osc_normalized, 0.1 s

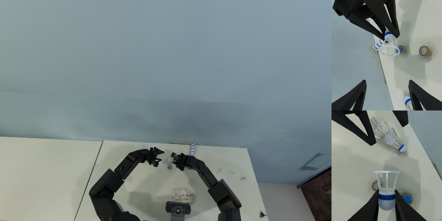R 488 14 117, 34 62 -70, 93 -32 17, 22. L 509 107 141, 33 -81 -49, -53 27 -81, 61. Camera -78 41 1257, 68 5 -73, 8 -100 1

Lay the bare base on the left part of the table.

[-0.006, 0.009, 0.004, 0.008, -0.003, 0.032, 0.78, 0.001, -0.017, -0.001, 0.003, -0.002, 0.004, -0.23]
